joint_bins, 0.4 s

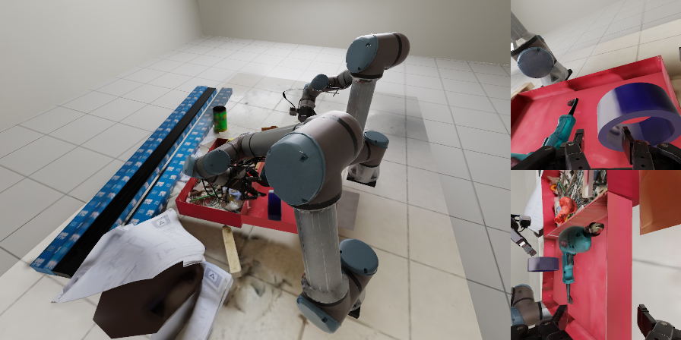R joints 43 -85 123 -76 -62 115, 341 -306 138, -14 83 -55, 2 -55 -84, 81. L joints 70 -72 104 -81 -134 -11, 369 129 162, -68 -49 -55, -32 87 -37, 47. Camera 110 769 872, 31 -68 -66, -91 -42 0

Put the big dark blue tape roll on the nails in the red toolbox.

128 128 128 128 128 128 238 125 127 135 119 126 125 136
